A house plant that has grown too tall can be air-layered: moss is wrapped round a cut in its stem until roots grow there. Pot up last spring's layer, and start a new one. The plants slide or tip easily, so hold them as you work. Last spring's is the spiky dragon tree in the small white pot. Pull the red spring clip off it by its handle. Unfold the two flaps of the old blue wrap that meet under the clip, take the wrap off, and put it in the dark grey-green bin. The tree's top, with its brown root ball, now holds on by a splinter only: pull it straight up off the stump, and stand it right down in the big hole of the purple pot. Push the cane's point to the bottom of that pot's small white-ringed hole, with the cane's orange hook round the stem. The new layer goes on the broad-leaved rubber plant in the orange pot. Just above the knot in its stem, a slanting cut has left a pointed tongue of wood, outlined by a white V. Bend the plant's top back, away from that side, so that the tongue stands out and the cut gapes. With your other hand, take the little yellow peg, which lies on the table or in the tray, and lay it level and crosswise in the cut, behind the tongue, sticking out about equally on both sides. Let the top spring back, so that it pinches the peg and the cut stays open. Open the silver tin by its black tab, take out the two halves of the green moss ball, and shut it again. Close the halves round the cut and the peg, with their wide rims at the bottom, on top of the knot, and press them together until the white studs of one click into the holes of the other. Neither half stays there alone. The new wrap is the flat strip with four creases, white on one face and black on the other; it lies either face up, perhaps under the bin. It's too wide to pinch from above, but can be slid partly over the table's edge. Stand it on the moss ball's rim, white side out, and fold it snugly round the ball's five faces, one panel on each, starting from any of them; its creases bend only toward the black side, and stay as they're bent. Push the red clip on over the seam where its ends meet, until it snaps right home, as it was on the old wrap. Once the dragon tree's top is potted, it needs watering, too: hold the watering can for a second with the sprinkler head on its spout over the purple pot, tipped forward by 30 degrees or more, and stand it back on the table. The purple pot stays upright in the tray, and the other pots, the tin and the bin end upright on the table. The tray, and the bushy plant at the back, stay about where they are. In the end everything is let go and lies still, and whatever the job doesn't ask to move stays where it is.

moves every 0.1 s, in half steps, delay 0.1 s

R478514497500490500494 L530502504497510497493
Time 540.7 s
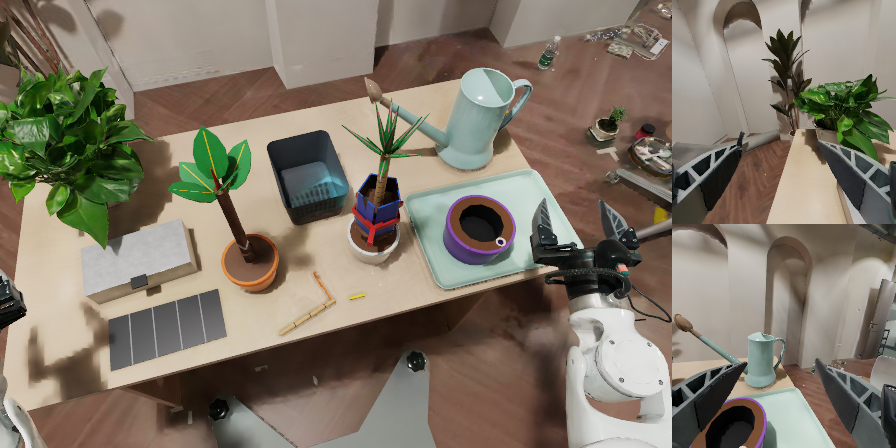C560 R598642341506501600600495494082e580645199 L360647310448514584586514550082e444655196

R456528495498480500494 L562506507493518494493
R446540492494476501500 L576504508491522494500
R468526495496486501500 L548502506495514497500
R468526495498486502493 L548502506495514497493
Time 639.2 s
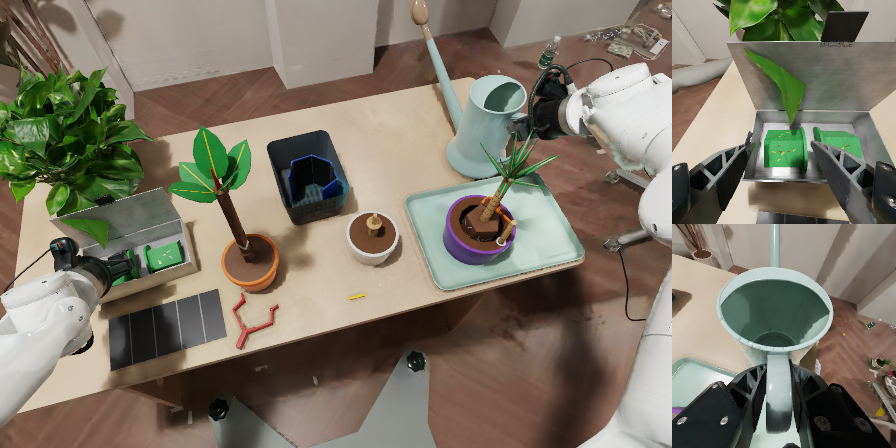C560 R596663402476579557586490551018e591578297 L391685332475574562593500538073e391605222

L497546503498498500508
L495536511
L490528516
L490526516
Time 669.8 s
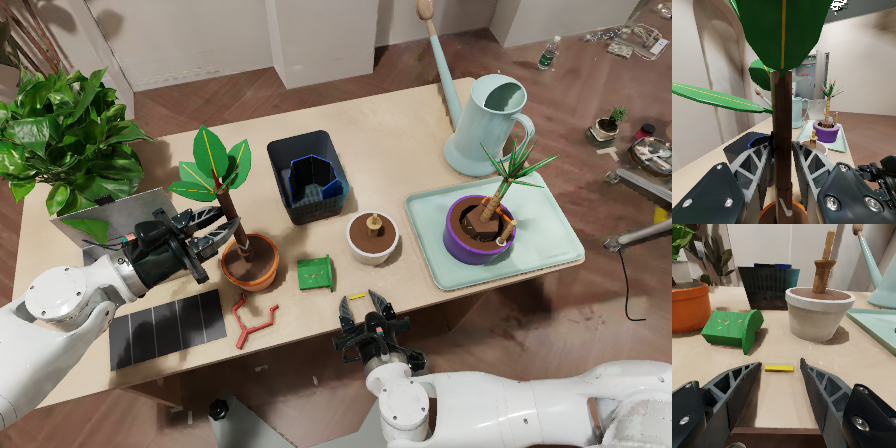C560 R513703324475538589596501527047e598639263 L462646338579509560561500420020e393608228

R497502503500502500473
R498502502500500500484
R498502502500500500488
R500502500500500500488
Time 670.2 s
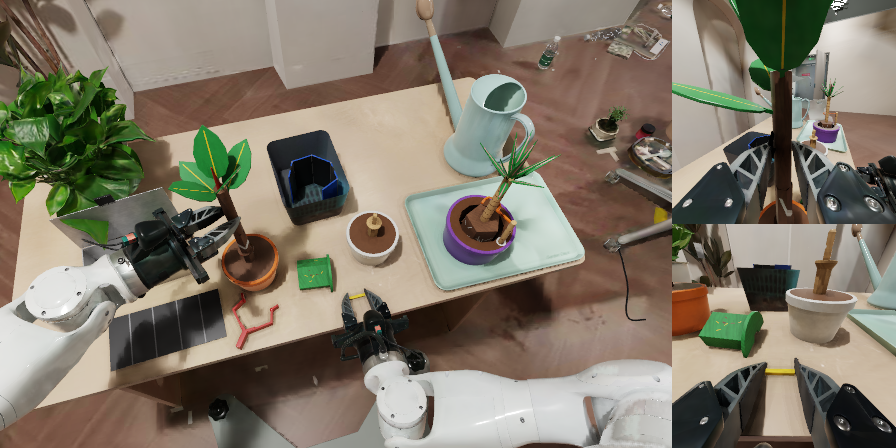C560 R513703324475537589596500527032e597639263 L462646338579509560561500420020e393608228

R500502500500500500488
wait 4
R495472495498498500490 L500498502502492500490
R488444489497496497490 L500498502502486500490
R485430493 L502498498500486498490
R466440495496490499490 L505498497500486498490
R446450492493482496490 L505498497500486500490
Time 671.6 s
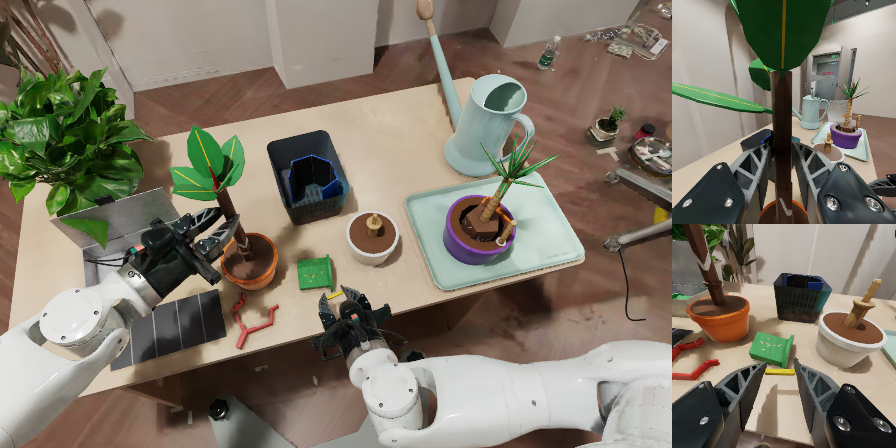C560 R499688320463549579590497544032e597636270 L461646339564509576577500436020e391607223

R433456516494484501490 L502500498497494495490
R428456519494484501490 L502502502492500492490
R434456522498486500490 L499502504492500492490
R433460524496486499490 L499502506492500492490
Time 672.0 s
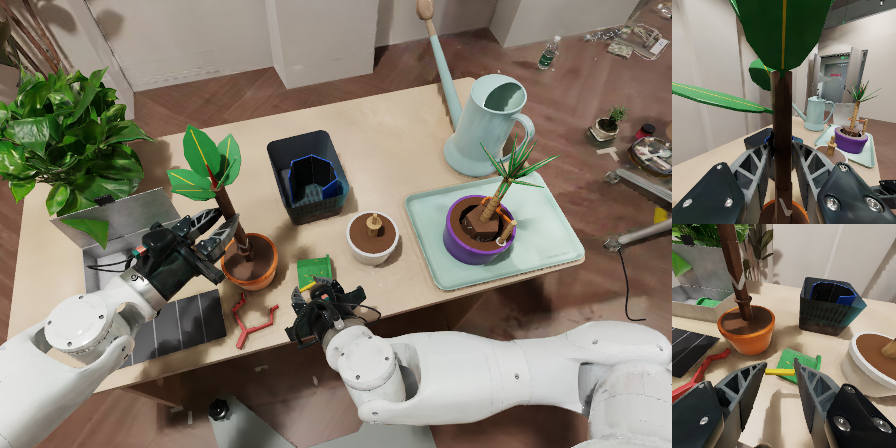C560 R486682322456554572584498553032e591636276 L461646339562510578578494438020e391606223

R433462526494486499490 L499504506492502492490
R437460527498488502490 L499504506492502492490
R461472518500492502490 L500502502495500495490
R470478514500494500490 L500502502495500497490
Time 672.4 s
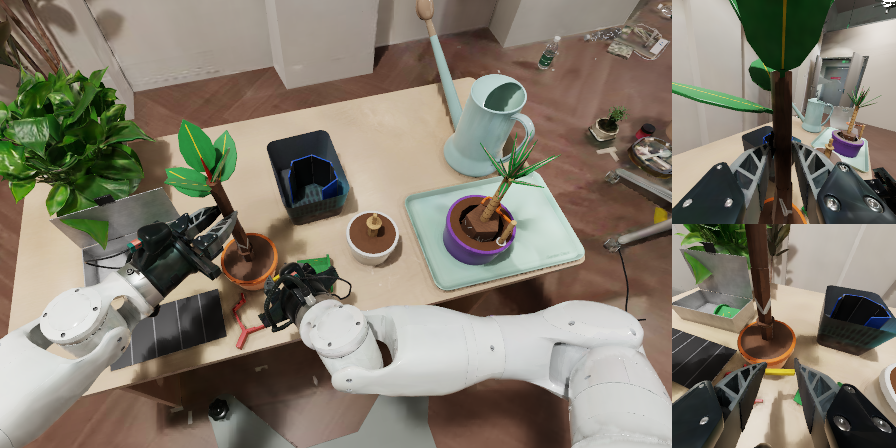C560 R475677326451558565580499561032e584635281 L460646340563510577578487438020e391606223

R468478514498494500490 L500504502495500497490
R464476515498492502490 L500504502495500497490
R470478514500494502490 L500504502495500495490
R479482514500496500490
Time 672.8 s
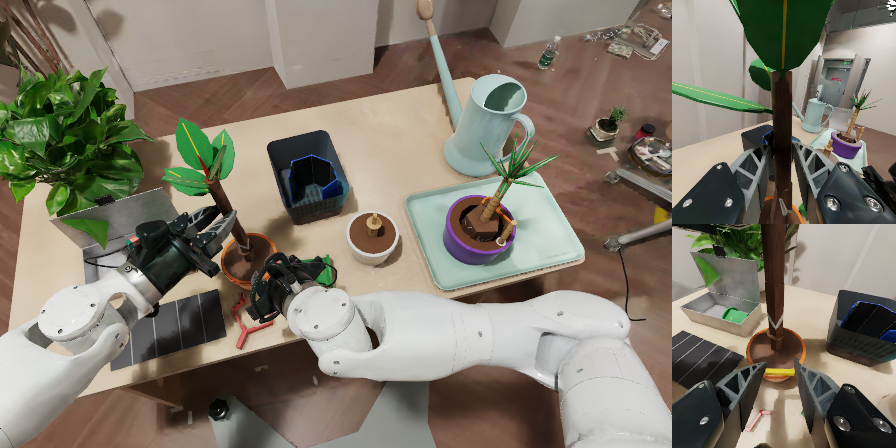C560 R470675328449560561577500564032e580635284 L459646341563511577577482439020e391606223

R480484508 L502504502
R482484508500498500490 L502504502497500497490
R484486507500496500490
R488486510
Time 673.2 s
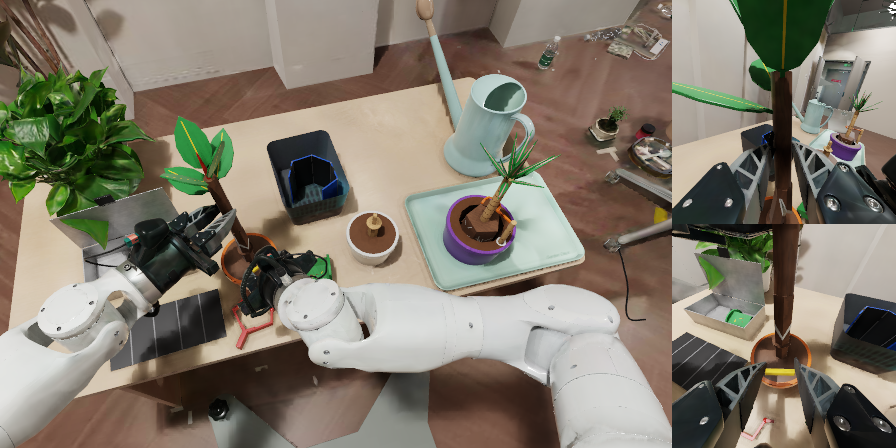C560 R467674329448561559575500566032e577634286 L459646341563511577577481440020e392607224

R492490507 L497504503491502494490
R495492503 L495504505486502489490
R498492502 L495504503492500492490
R498492502
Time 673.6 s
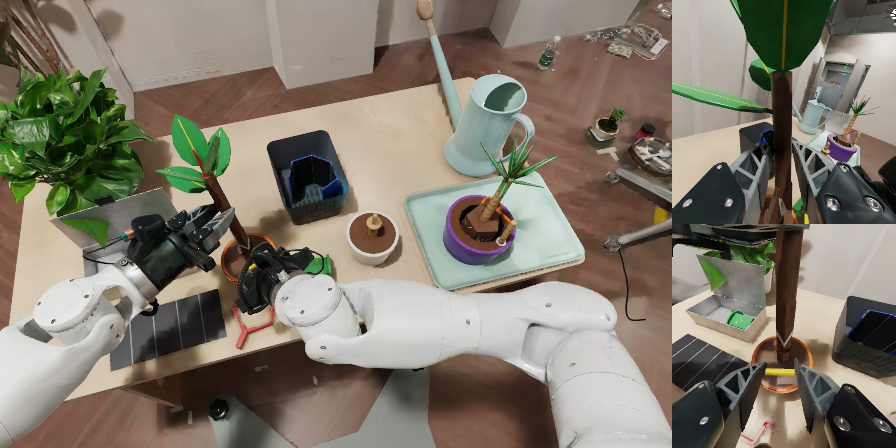C560 R466673329448561559575500566032e577634286 L459647342564512576576474440020e392607224

R498492502
R498494502
R500496500
R500496500
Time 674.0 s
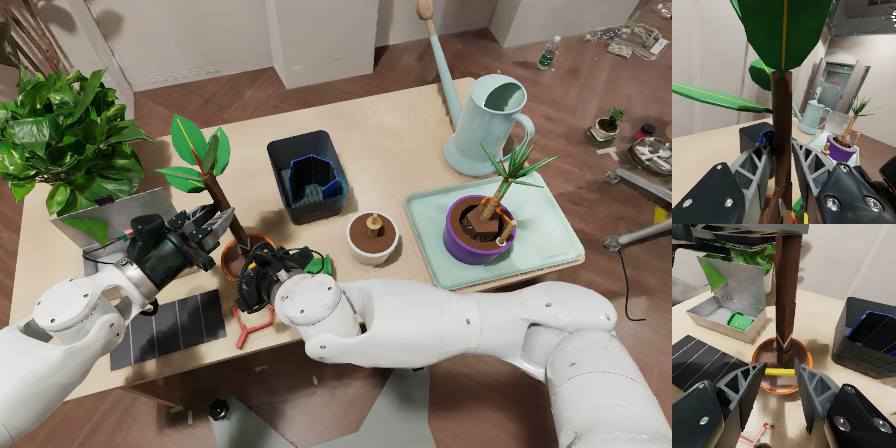C560 R466673329447561559575500566032e577634286 L459647342564512576576473440020e392607224

hold
hold
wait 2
R495500513500498500490
R488500526
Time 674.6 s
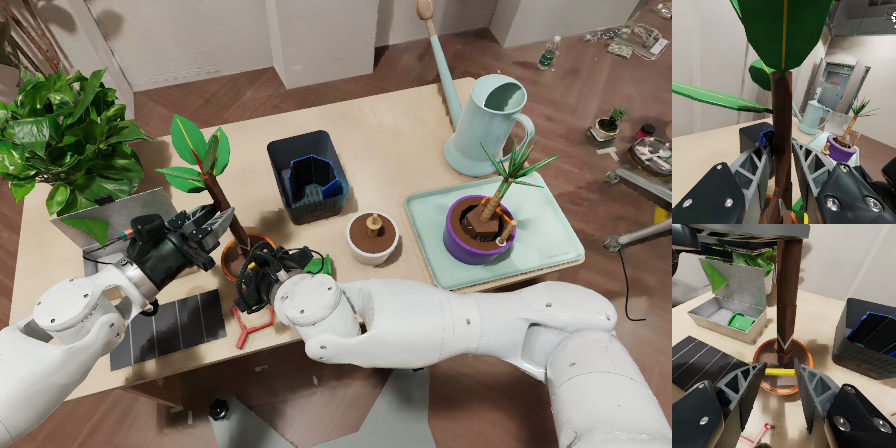C560 R465672330446561559574500567032e576634287 L459647342564512576576473440020e392607224

R487498532500498500490
R482498525
R486500517
R487500512
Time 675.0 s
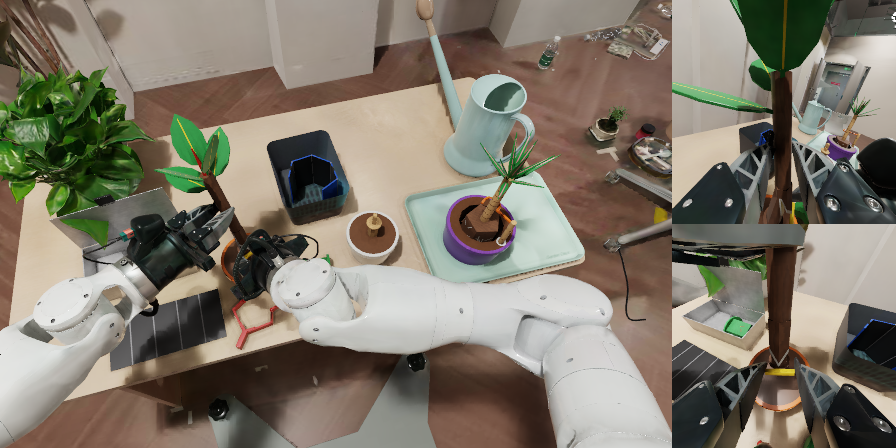C560 R463672335446560559574500568032e574632288 L459647342564512576576473440020e392607224

R491496504495498497490
R495492503491498494490
R497486505493500494490
R497486503493502494490
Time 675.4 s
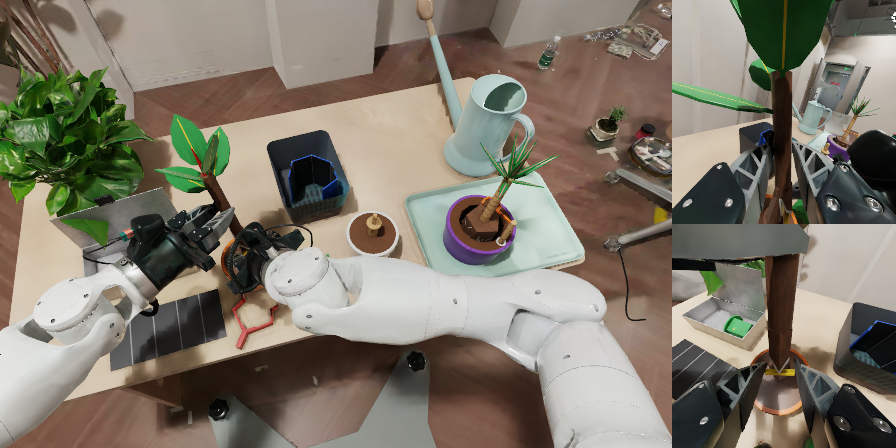C560 R462671336448565556573500568032e572631290 L459647342564512576576473440020e392607224

R494488501493500494490
R491486504493500494490
R493488505493500494490
R493486505495500495490
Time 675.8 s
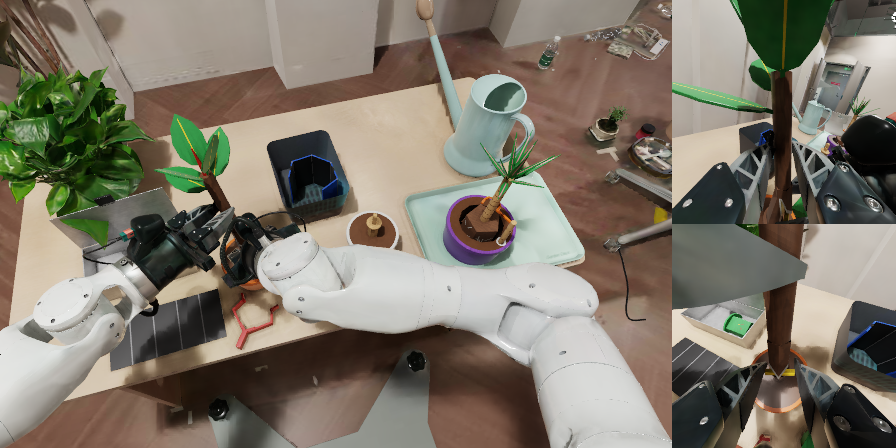C560 R461669336451570552573500568032e569630292 L459647342564512576576473440020e392607224

R495494503 L502500498502500502490
R496498501 L503500497505500505490
L503500497507500508490
L503500495507500508490
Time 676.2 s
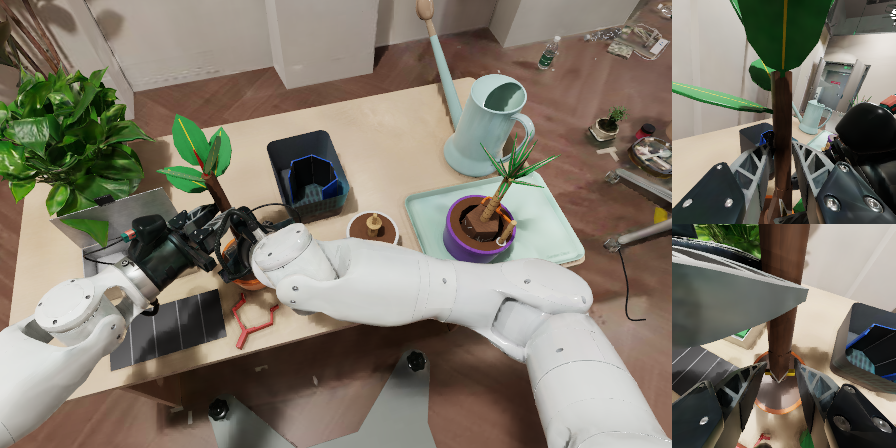C560 R461668337452571552573500568032e567629293 L459646342564512576576477440020e392607224

L501500496505500505515
Re501492506 L500500498502500502515
Re503492507 L500500498500500500513
L500494502
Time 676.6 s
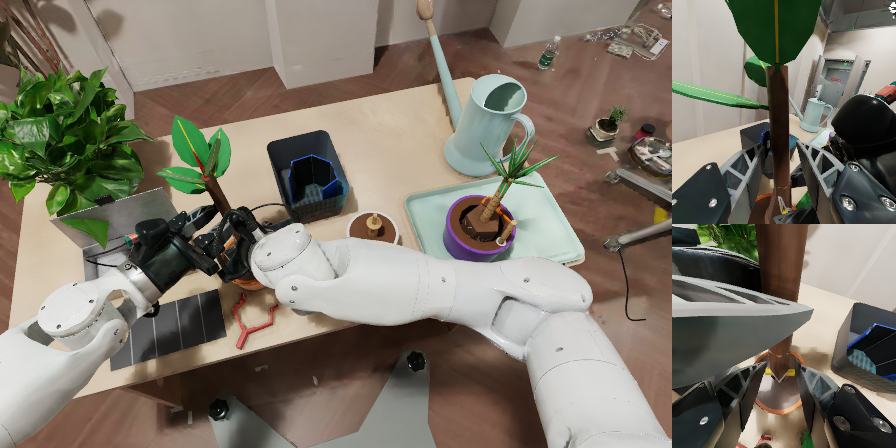C560 R461668337452571552573500568032e567629293 L459647341564513576577479439033e392607224

L500494502
L500494502
L500496502
L490494492
L483494482
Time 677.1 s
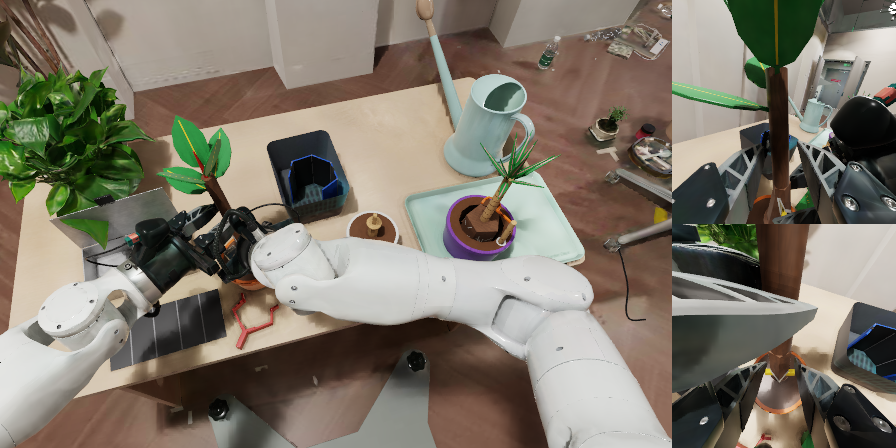C560 R461668337452571552573500568032e567629293 L459647341564512576577480439033e391606223

L484498480
L492500488
L494500490
L492500488
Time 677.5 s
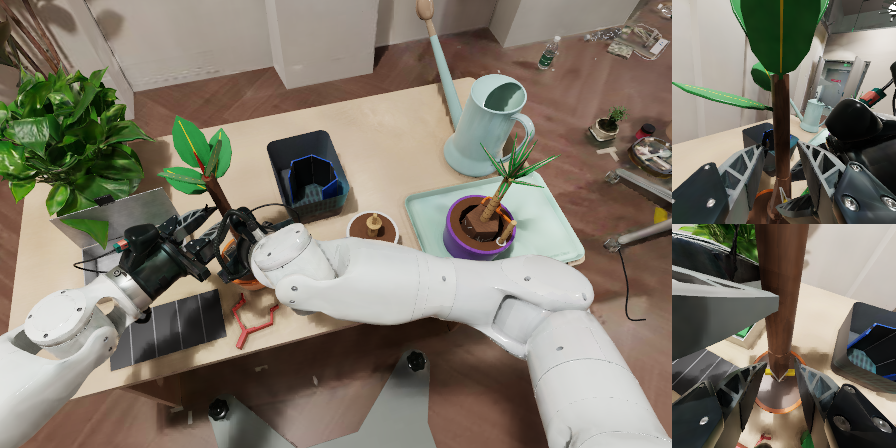C560 R461668337452571552573500568032e568628293 L457646338563512576577480439033e391604221

L490500488
L490500488
L491500486
L494502490
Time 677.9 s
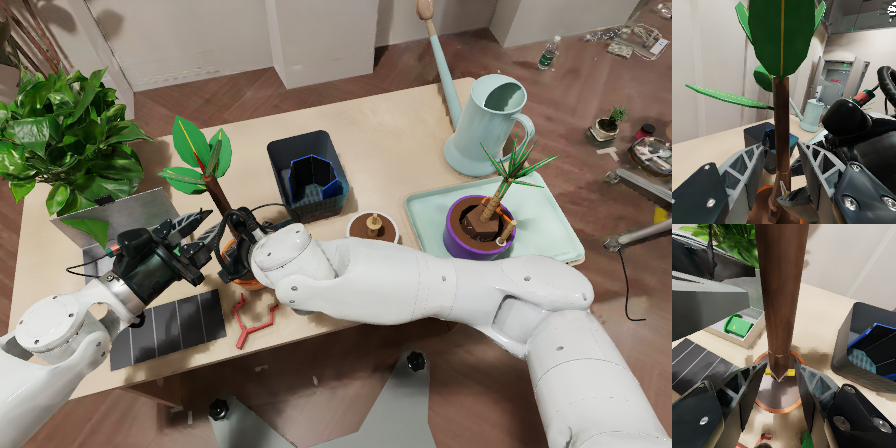C560 R461668337452571552573500568032e568628293 L455645336563512577577480439033e390603219

L497502495
hold
hold
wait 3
R500498500500500500514 L476514487493492503500
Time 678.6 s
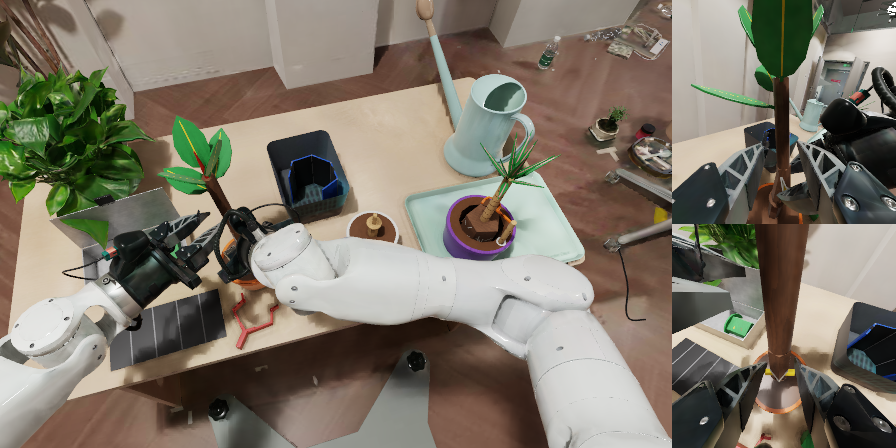C560 R461668337452571552573500568032e568628293 L454645335563512576577480439033e390602217

R500498500500500500514 L450526477484484507500
R511478488500500502513 L446540486477476509510
R524458475 L456544505476474509510
R539470472505508503507 L465548509474474509511
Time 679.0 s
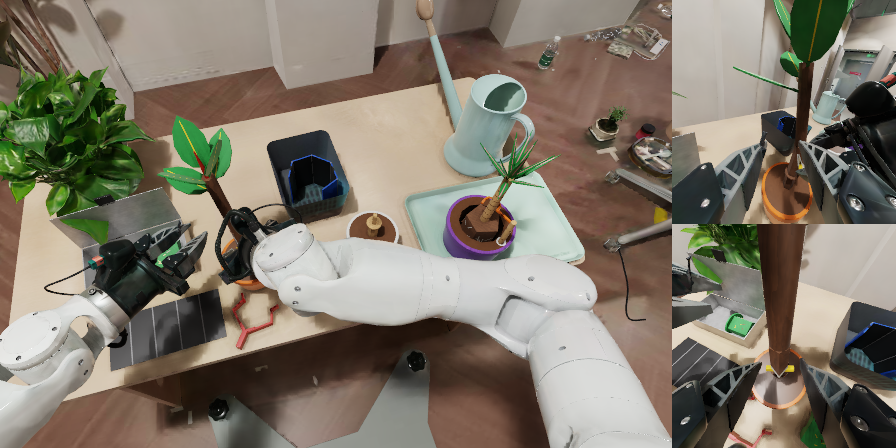C560 R463664334452571551573500568047e570629292 L444653333550527582586476455042e389599213

R547494471511516505506 L461546512475474511506
R549532472515522507509 L463542512475474511509
R546552477516526510506 L464540515476474509506
R548568478515526507508 L466538515477474509509
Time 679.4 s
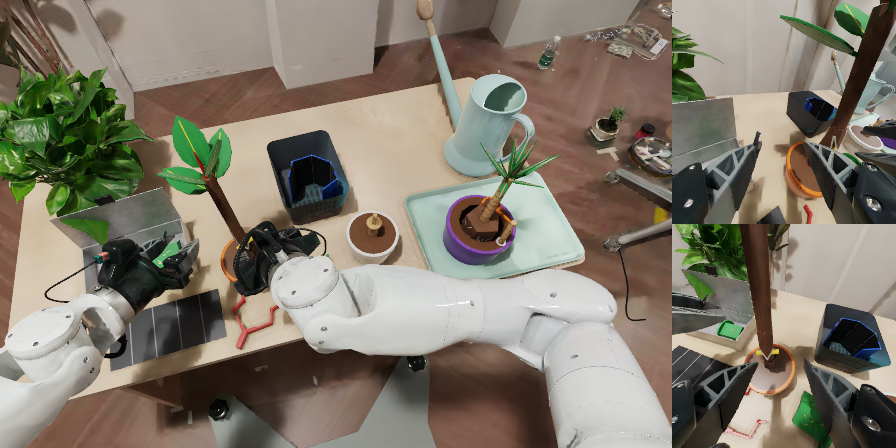C560 R473666332458561567584497555058e576633287 L435664335530547583595477479052e389600215

R546568477515526507506 L464540517477474511506
R545568479515526507509 L464540517475474511509
R547570480515528507506 L461538518476472509507
R547568482515528507509 L461538518477472509509
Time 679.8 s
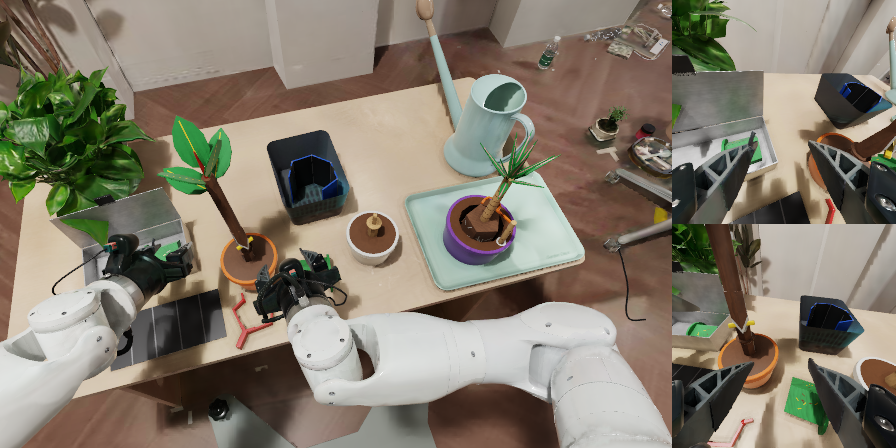C560 R482676330469548582593497537068e579640279 L426674337510564577598483502063e390603221

R544566479515526507506 L461540518477474509506
R524544483507516504500 L479520514487486505500
R520540484505514503506e494532454 L481516514489488506507
R522532493511516506506e493536445 L475522511486484507506
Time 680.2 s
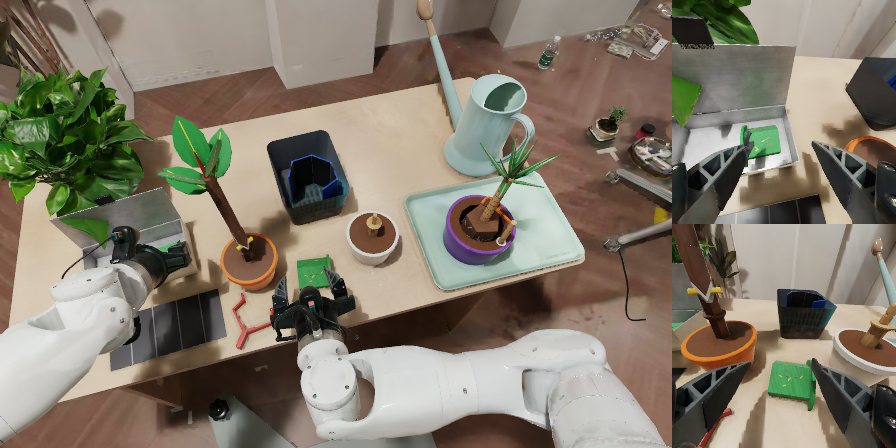C560 R489684328479538590597499523076e578645272 L420681338496573568598489518071e392607227

R528546484507516504500 L481522514487484505500
R517532487503510503500 L487512512493490505500
R504514493 L487508512495492503506
R499504496e499516467 L486510507493490503506
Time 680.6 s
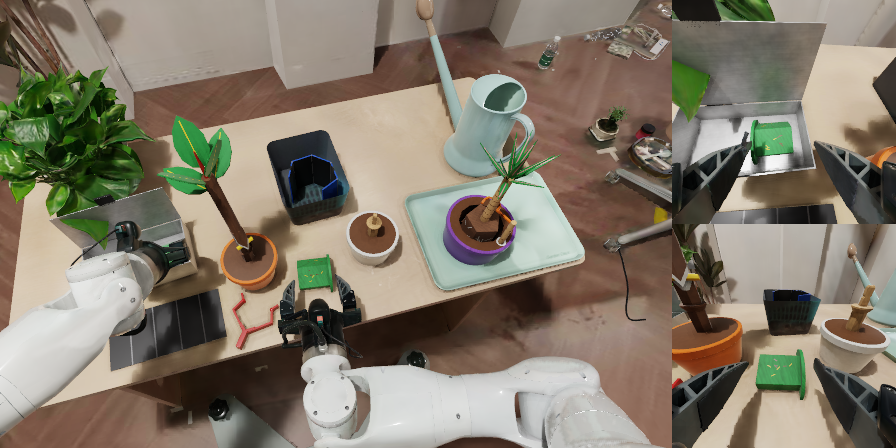C560 R493690326485534593599500515079e577649265 L417685340488578561596494527076e394610232

Re500518461 L488510508493492505500
R501508494 L492506510493494503500
R499504496 L490506508493494503500
L490506508495492503500
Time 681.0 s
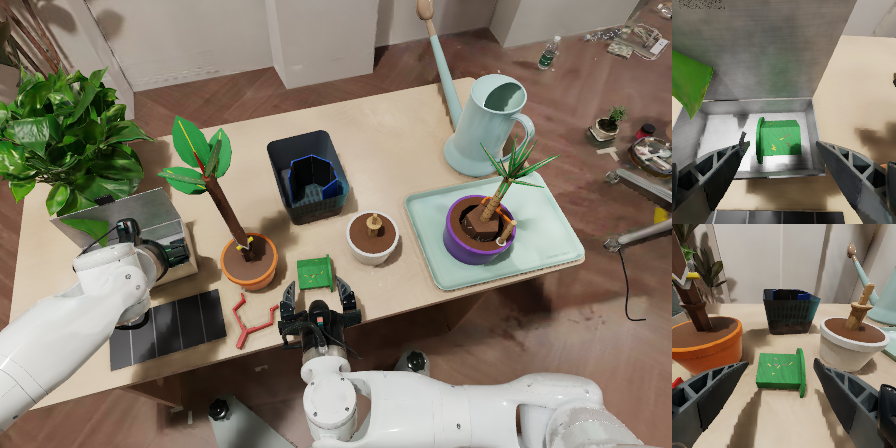C560 R492690326485534593599501515079e577651261 L414688340483581556595498532079e396611236

Re498512471 L492506508495492503500
Re497514465 L494504507
R503508497 L496498507
L499496504
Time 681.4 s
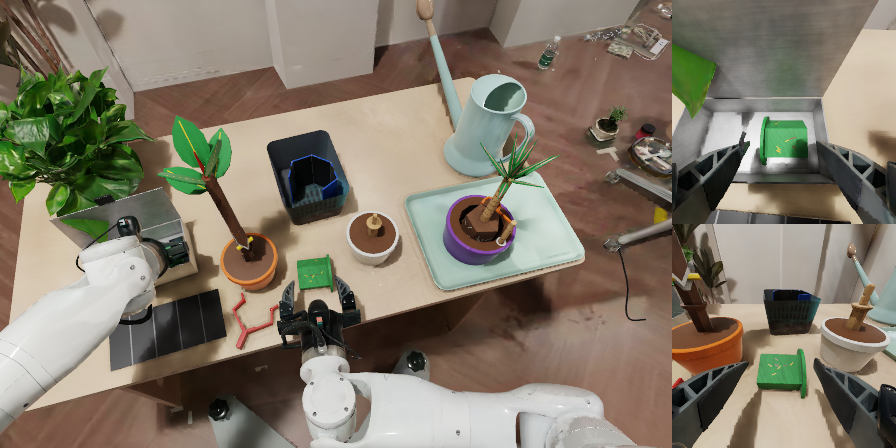C560 R492690326485534593599501515079e577652258 L413689341479582553593500536079e397612238

L501496504
L503496505
L503496505
L501496504
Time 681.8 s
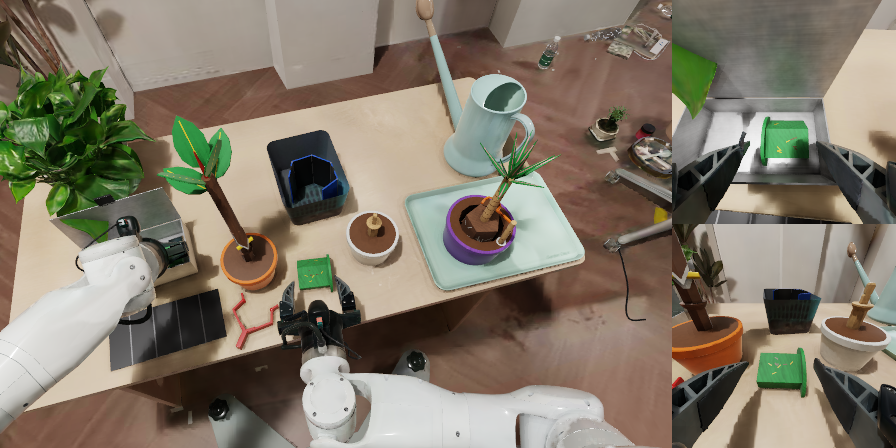C560 R492690326485534593599501515079e577653257 L413689341480582553593500536079e397612238

hold
hold
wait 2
R499510512500502498500 L498514510
R499520524 L494526517
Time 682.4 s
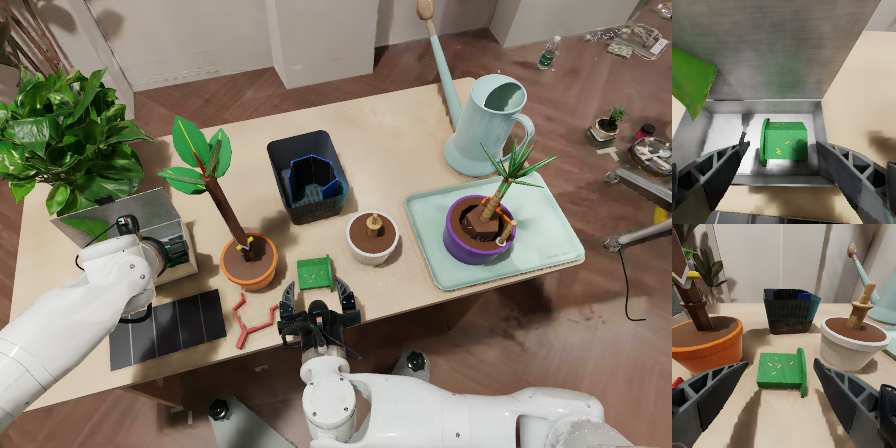C560 R492691326486535593599500515079e576653257 L413689342480582554593500535079e397613239

R497520532500504500500 L494534517
R499516531e483506494 L494534511
R498508520e488508489 L497524505
R501508515 L495520503
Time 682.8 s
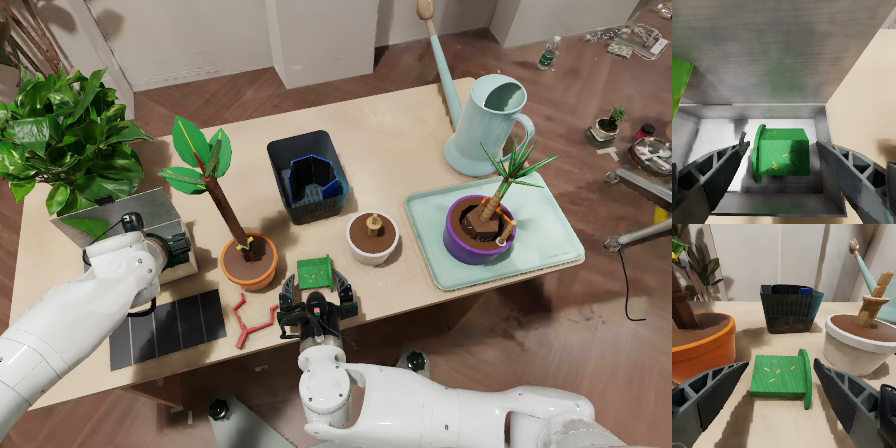C560 R492694332487534593599500513079e574654257 L412694346480582554593500536079e399615242

R499508514 L497518505
R499506516 L497520503
R499500512 L498514500
R497500512502502500494 L498514500500500500495
